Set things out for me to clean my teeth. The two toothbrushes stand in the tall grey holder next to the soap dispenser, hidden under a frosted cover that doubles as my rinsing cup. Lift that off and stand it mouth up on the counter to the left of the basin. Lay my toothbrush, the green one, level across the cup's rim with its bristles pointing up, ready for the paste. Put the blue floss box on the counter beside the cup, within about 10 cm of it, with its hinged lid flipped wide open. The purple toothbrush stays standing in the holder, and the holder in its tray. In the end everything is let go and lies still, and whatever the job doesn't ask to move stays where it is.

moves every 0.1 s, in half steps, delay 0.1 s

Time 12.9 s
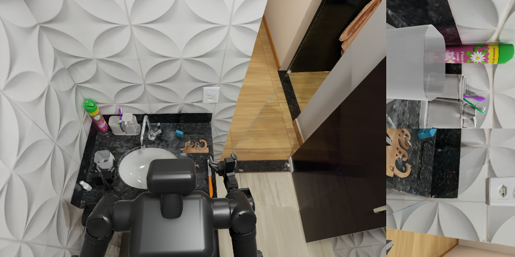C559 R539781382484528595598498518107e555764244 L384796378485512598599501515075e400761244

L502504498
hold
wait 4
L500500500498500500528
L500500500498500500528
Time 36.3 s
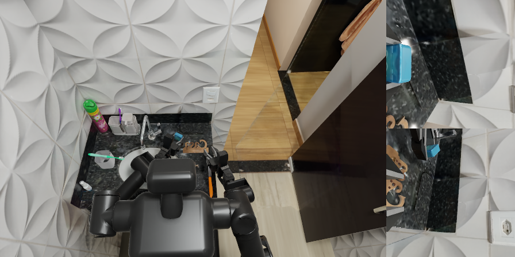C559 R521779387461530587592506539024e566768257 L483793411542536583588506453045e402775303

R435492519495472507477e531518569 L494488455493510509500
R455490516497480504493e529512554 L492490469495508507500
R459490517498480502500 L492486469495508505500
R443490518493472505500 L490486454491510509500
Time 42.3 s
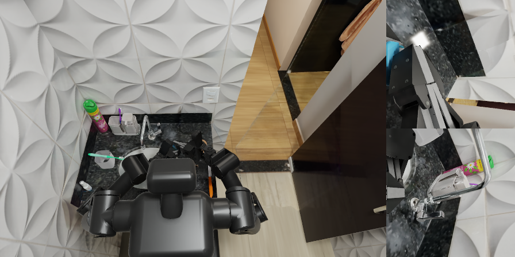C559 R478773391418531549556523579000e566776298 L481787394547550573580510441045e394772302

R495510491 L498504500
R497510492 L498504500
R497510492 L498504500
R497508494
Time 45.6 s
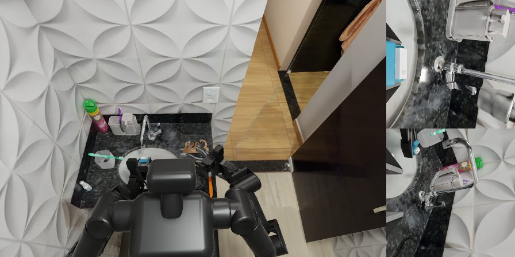C559 R502764374424526559564516575050e579766267 L435793376506543590598481502045e395762250

R502490502 L434526465499484494500
R501488504 L432522464503486496500
R501488504 L432520464502488498500
R501490504 L430520464501488504500
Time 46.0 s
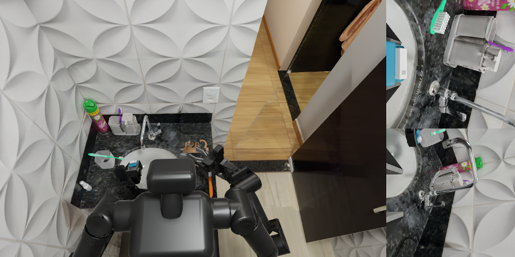C559 R503763374424525560564515575050e580766267 L420795371497538593597478512045e395754240

R500494502 L430514466501490506500
R500496502 L432516466501492508500
L432512466502492512500e508470471
Re514492504 L432512466502494514500e510472473
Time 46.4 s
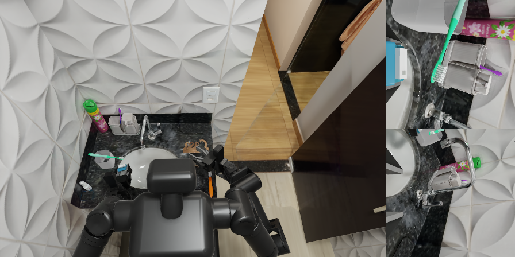C559 R503762375424525560564514575050e581765268 L406794366489532594597485517045e396748234

Re516492504 L432512466500494514500
L430518466500494516500
L432524468500494518500
L441526472498494514500
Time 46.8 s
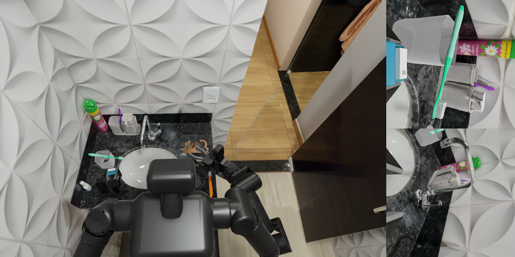C559 R503762375424525560564514576050e582765268 L392796360481528594598496521045e397745231

L461532478499496508500
L472540482499498508500
L485536490
L497528495
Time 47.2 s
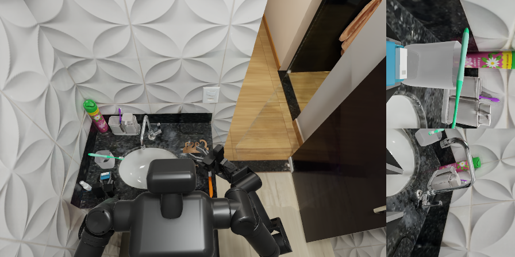C559 R503762375424525560564514575050e582765268 L387800358479526594598501522045e398745231

Re512492504 L501518496498498498521
Re512494504 L501512496496498497521
L503510496496500499515
L501508496
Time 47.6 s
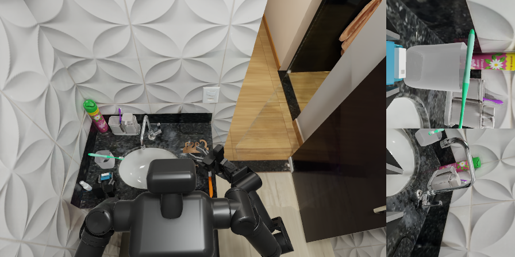C559 R503762374424525560564514576050e583764268 L387801358478527594597500522064e398746231

L501510496
L501510494
L501508496
L504498484
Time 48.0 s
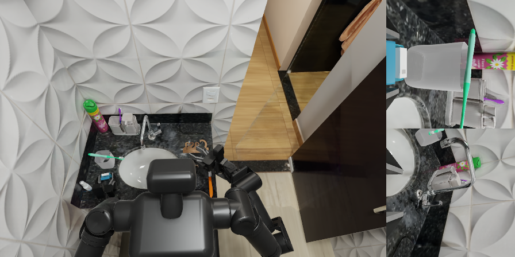C559 R503762375424525560564514575050e583764268 L387802358478527594597500522065e398745230

L506488473
L508474457
L509468453
L507476463
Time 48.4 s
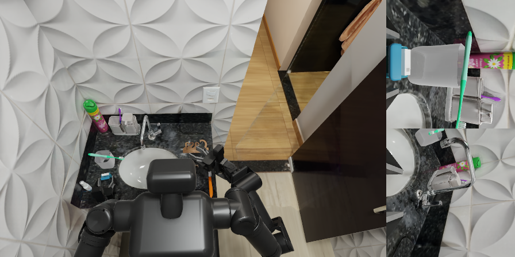C559 R503762375424525560564514575050e584764269 L389797351479528594598500522065e399740227

L504476474
Re512492504 L502472482e489466488
Re514492504 L502474486e487468492
L503480490
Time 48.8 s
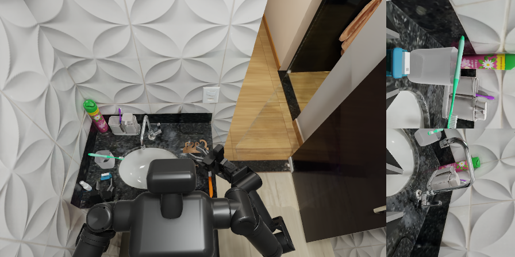C559 R503762375424525560564514575050e585763269 L390792347479528594597500522065e399733223

L501482492
L499484494
L499484494
L499484492
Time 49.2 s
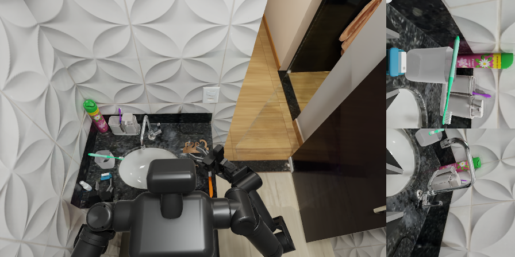C559 R503762375424525560564514575050e585763269 L390789346479528594598500522065e398729222

L499486492
L499490494
Re512492504 L498494498
Re512492504
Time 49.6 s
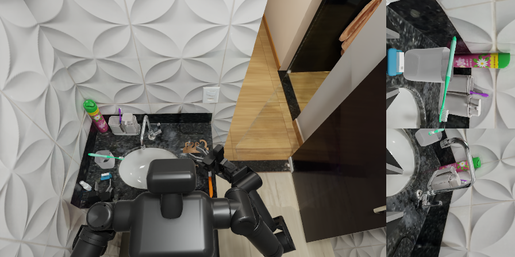C559 R503762375424525560564515575050e585763269 L390788345479528594598500522065e398727221

hold
hold
hold
hold
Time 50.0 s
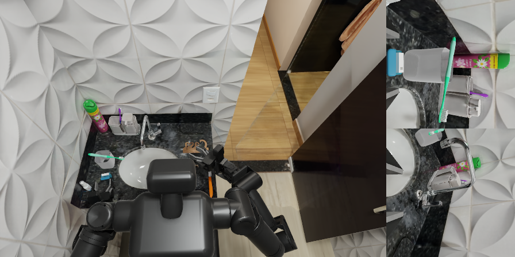C559 R503762375424525560564514575050e586762269 L390787345479528594598500522065e398727221

hold
hold
hold
hold
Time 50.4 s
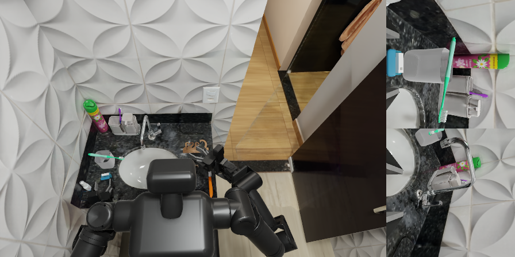C559 R503762375424525560564514575050e587762269 L390787345479528594598500522065e398727221

hold
hold
hold
hold
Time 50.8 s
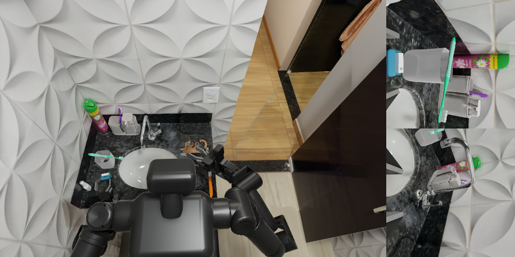C559 R503762375424525560564514575050e587762269 L390787345479528594598500522065e398727221

hold
hold
hold
hold
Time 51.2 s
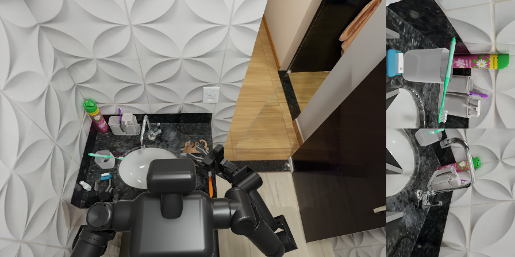C559 R503762375424525560564514575050e587762269 L390787345479528594598500522065e398727221

done
